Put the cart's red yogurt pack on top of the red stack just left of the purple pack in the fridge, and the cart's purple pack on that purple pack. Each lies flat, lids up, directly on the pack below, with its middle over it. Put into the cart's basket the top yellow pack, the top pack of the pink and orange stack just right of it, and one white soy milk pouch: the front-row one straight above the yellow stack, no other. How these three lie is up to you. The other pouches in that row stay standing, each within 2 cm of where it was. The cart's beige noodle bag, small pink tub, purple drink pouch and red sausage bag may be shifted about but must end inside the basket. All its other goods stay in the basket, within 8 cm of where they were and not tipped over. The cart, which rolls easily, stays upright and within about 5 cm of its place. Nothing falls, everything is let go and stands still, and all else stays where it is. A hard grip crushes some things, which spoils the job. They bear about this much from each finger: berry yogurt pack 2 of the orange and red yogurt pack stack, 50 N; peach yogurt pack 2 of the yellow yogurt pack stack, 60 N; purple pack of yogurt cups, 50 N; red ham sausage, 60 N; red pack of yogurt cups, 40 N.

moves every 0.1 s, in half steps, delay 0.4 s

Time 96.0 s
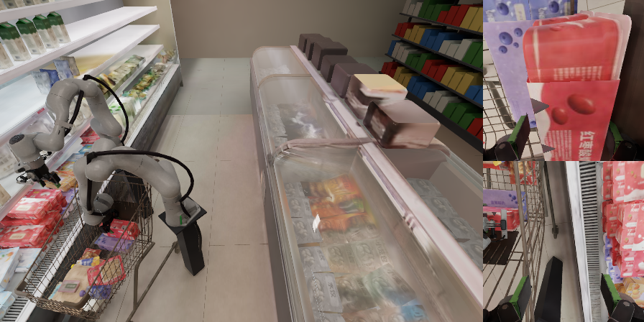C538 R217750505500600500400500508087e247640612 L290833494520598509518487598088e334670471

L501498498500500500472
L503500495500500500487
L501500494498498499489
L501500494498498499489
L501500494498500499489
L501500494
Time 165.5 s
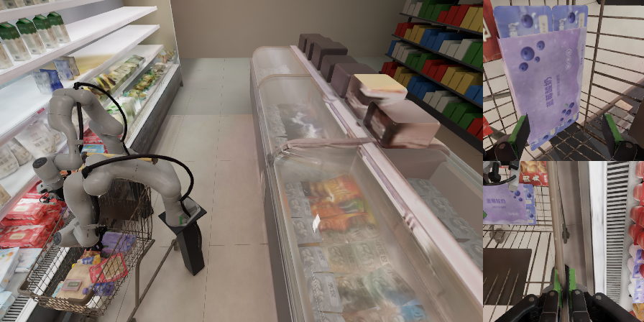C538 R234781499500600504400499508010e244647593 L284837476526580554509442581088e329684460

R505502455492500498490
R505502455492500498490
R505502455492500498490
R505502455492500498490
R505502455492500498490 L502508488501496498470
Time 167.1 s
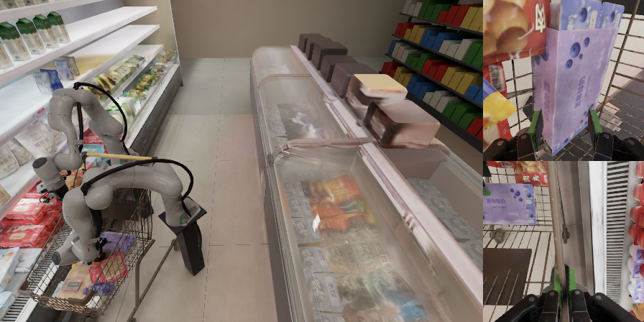C538 R234781499500600504400499508010e244647593 L285848467524574563499435576058e328697450

R505502455492500498490 L491506529505492498500
R505502455492500498490 L492500530505492498500
R505502455492500498490 L493498533506492497500
R506502456492500498490 L494498536508490498500
R505502455492500498490 L495498538508490498500
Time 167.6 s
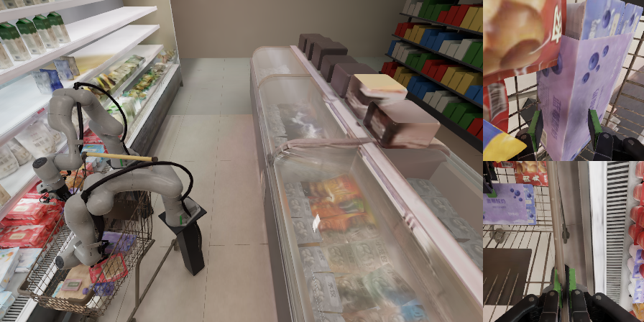C538 R234781499500600504400499508010e244647593 L285855469525571565498433574058e327705449

R505502455492500498490 L496498544508488498500
R506502456492500498490 L500498550511488497500
R505502455492500498490 L502498554511490497500
R505502455492500498490 L503496545508490498500
R506502456492500498490 L504496543506490497500
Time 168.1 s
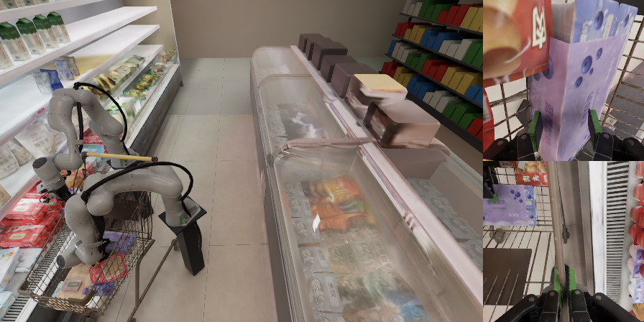C538 R234781499500600504400499508010e244647593 L286855473526569567497431572058e327706450

R506502456492500498490 L505496540505490498500
R506502456492500498490 L507496541504490497500
R506502456492500498490 L508496539504490497500
R505502455492500498490 L508498539503492499500
R506502456492500498490 L509498542503492499500
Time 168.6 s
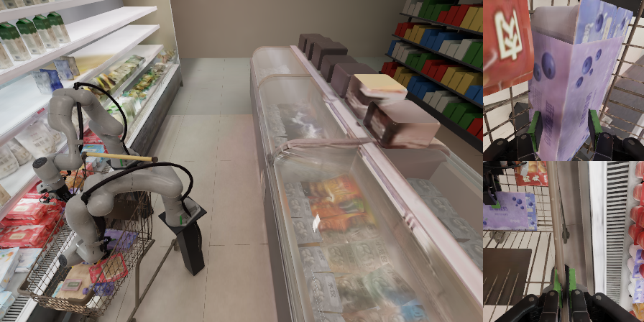C538 R234781499500600504400499508010e244647593 L285855477525567570496428570058e326707450

R506502456492500498490 L507498541503492499500
R506502456492500498490 L507498541503492499500
R506502456492500498490 L507498541503492499500
R506502456492500498490 L507498541503492499500
R506502456492500498490 L507498541503492499500
R506502456492500498490 L507498541503492499500
R506502456492500498490 L507498541503492499500
R505502455492500498490 L507498541503492499500
R506502456492500498490 L507498541503492499500
R506502456492500498490 L509500550500492500500
R505502455492500498490 L510502560498492499500
R505502455492500498490 L513502576494494499500
R506502456492500498490 L516502591491494500500
R506502456492500498490 L518488595483496502500
R506502456492500498490 L523476602478498502500
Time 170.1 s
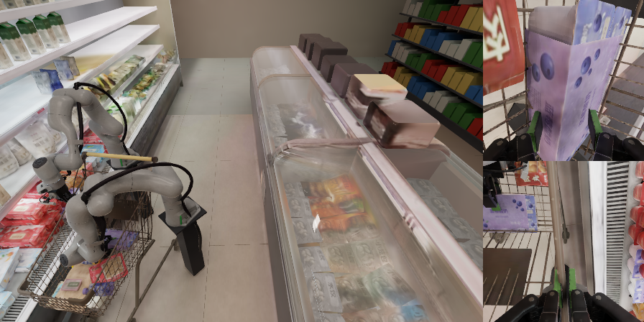C538 R234781499500600504400499508010e244647593 L286855479525567570496428569059e326706450

R506502456492500498490 L527460604474500506500
R506502456492500498490 L532448607472500510500
R506502456492500498490 L538436608472500514500
R506502456492500498490 L544428607470500518500
R506502456492500498490 L548428607471502518500
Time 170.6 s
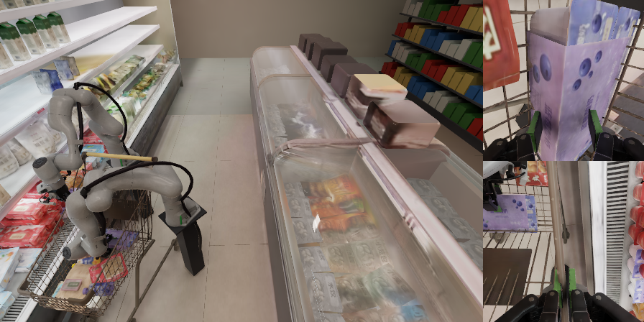C538 R234781499500600504400499508010e244647593 L286856480522577560500439579059e326699454

R506502456492500498490 L554432601471502518500
R506502456492500498490 L559438604473504515500
R506502456492500498490 L565442605476504510500
R506502456492500498490 L568446608478504502500
R506502456492500498490 L571452610481504497500
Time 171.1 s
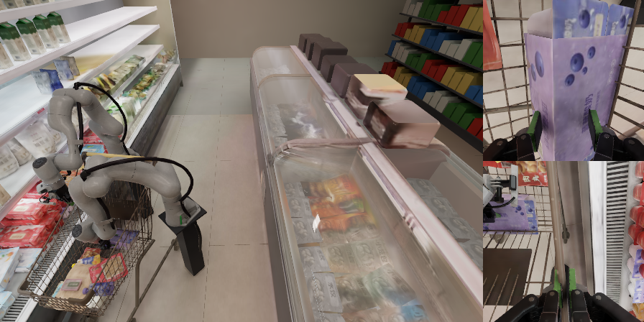C538 R234781499500600504400499508010e244647593 L286851482508593537509462592059e326686464

R506502456492500498490 L573456611486502492500
R506502456492500498490 L573460611490500490500
R506502456492500498490 L575462612496498486500
R506502456492500498490 L575464612499498486500
R506502456492500498490 L577466613502498485500
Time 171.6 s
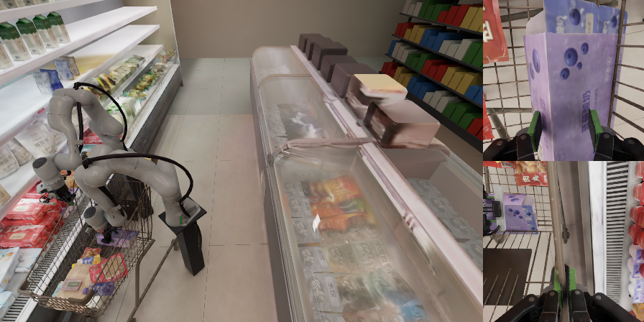C538 R234781499500600504400499508010e244647593 L286845483497599517513484598059e327679474

R506502456492500498490 L577468613502498485500
R506502456492500498490 L575472612502498485500
R506502456490500497490 L575476608502498485500
R506502456490500497490 L569480593503498486500
R506502456490500497490 L564482574501494487500e523470558
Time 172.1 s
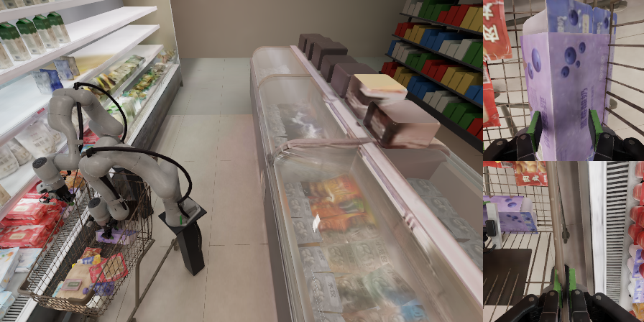C538 R234781499500600504400499508010e244647593 L287839486495599509514492599059e328674484

R506502456490500497490 L563478576500494488500
R506502456490500497490 L566480575500494488500e526468565
R506502456490500497490 L568480576498494487500
R506502456490500497490 L560482554497494489500
R506502456490500497490 L541480513496492495500
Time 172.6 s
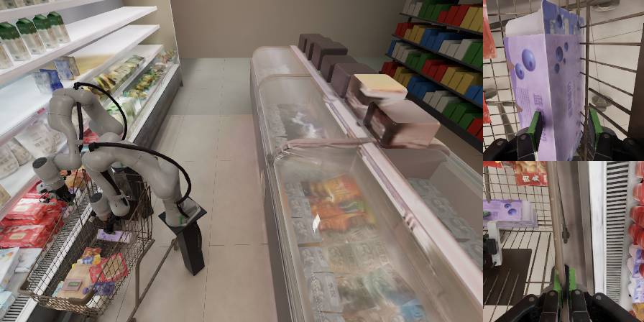C538 R234781499500600504400499508010e244647593 L288837492496600509515492598059e330671489

R506502456490500497490 L532482504497492496500
R506502456490500497490 L533486507500492496500
R506502456490500497490 L534486509500492496500
R506502456490500497490 L500500500500500500500
R506502456490500497490
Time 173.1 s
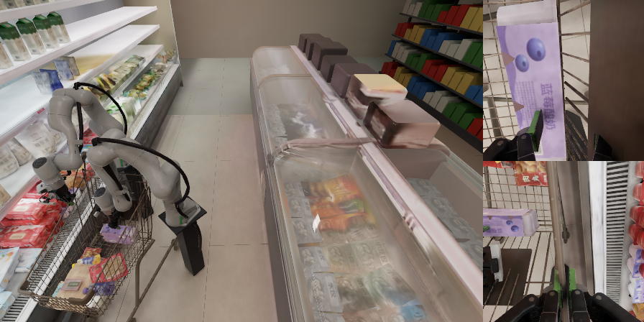C538 R234781499500600504400499508010e244647593 L292837502500600509516491598058e331670496

R506502456490500497490
R506502456490500497490
R506502456490500497490
R506502456490500497490
R506502456490500497490
R506502456490500497490
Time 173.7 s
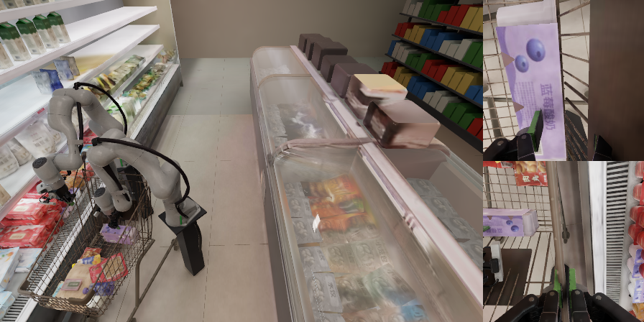C538 R234781499500600504400499508010e244647593 L292837502500600509516491598058e331670496

R506502456490500497490
R506502456490500497490
R506502456490500497490
R506502456490500497490
R506502456490500497490
R506502456490500497490
R506502456490500497490 L500492491
R506502456490500497490 L500484484
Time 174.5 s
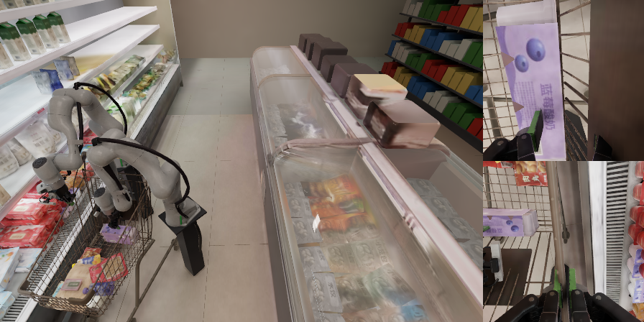C538 R234781499500600504400499508010e244647593 L292837502500600510515491598058e331670496

R506502456490500497490 L497474476
R506502456490500497490 L497466469
R506502456490500497490 L496466470
R506502456490500497490 L496466477
R506502456490500497490 L500470484
R506502456490500497490 L502476488
R506502456490500497490 L505478487
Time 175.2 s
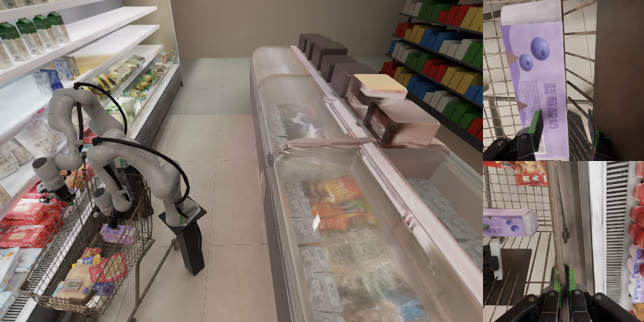C538 R234781499500600504400499508010e244647593 L292836500500600509516491598058e331670496

R506502456490500497490 L505478487
R506502456490500497490 L507480488
R506502456490500497490 L509482491
R506502456490500497490 L510488494
R506502456490500497490 L508494498
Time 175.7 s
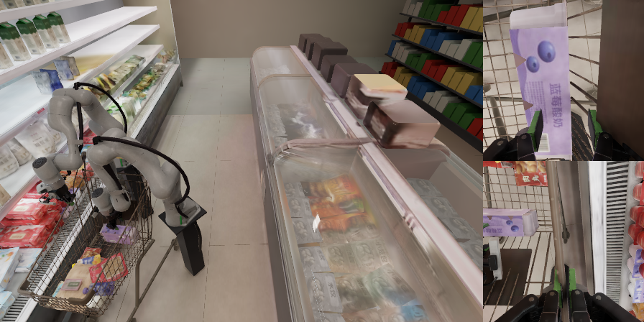C538 R234781499500600504400499508010e244647593 L291835499500600509515491598058e332668496

R506502456490500497490 L503500499
R506502456490500497490
R506502456490500497490 L497506501
R506502456490500497490 L498506499
R506502456490500497490 L498506499
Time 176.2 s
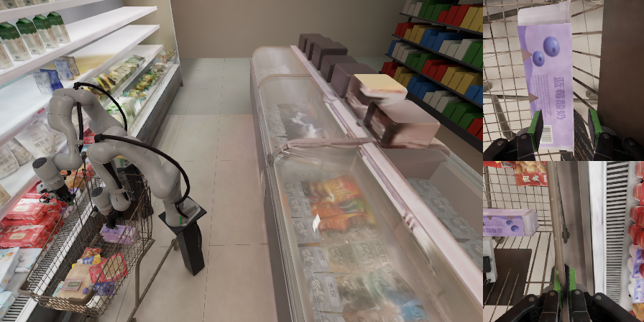C538 R234781499500600504400499508010e244647593 L292832498500600509515491598058e334666496

R506502456490500497490 L498506499
R506502456490500497490 L498506499
R506502456490500497490 L498506499
R506502456490500497490 L498506499
R506502456490500497490 L498506499
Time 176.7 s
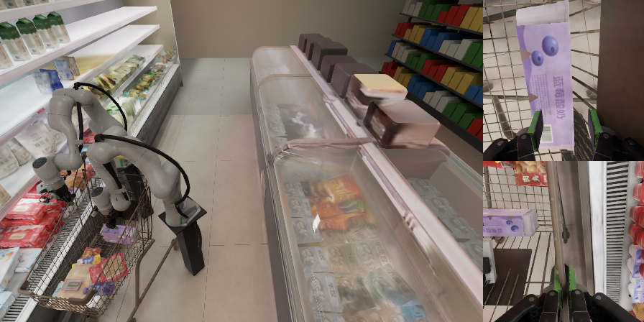C538 R234781499500600504400499508010e244647593 L292832498500600509516491598058e334666495

R506502456490500497490 L498506499
R506502456490500497490 L498506499
R506502456490500497490 L497504501
R506502456490500497490 L496502503
R506502456490500497490 L495502502
R511502456490500497490 L495500502
R516500459490500497490 L495500502
R527498464490498497490 L495500502
R535498469490496497490 L496502503
R548496476490496497490
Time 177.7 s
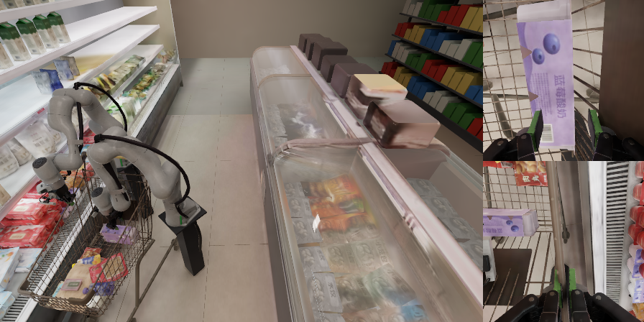C538 R234781499500600504400499508010e244647593 L292832498500600509516491598058e334666495

R559494480490494497490
R570492486490494497490
R580488492490492497490
R583486495492492498490
R586486497492492498490
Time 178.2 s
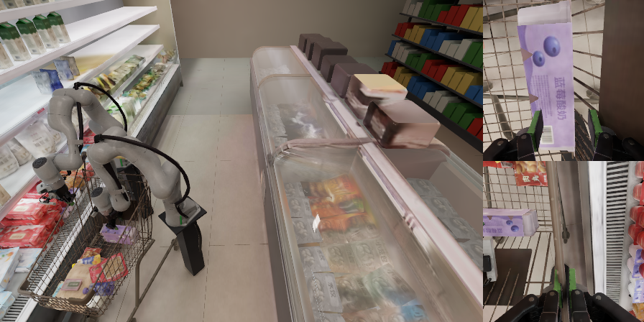C538 R234781499500600504400499508010e244647593 L292832498500600509516491598058e334666495

R578486500493494496490
R568490501493496496490
R551490503495498497490
R539488503496498495490
R531486506496498495490
